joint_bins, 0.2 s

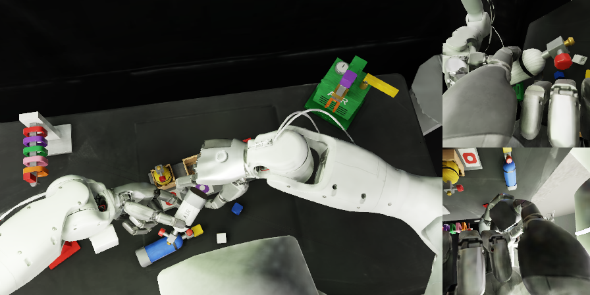R joints 74 -43 16 108 -113 21 15, 356 38 213, -14 37 -92, -63 -75 -20, 40, tips -55 -70 201, -52 -120 200, -27 -76 100, -7 -79 93, 14 -82 85. L joints 104 -61 -30 105 -11 27 -18, 314 82 187, -62 -76 -19, 44 -15 -88, 37, tips -48 72 196, -47 120 197, -26 77 98, -6 78 94, 16 80 88. Camera 170 25 1028, 32 -6 -94, -18 -98 0

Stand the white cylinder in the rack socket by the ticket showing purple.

128 128 128 128 128 128 128 0 128 128 128 128 128 128 128 128 128 128 128 128 128 128 128 128 128 127 128 128 128 128 0 128 128 128 128 128 128 128 128 128 128 128 128 128 128 128
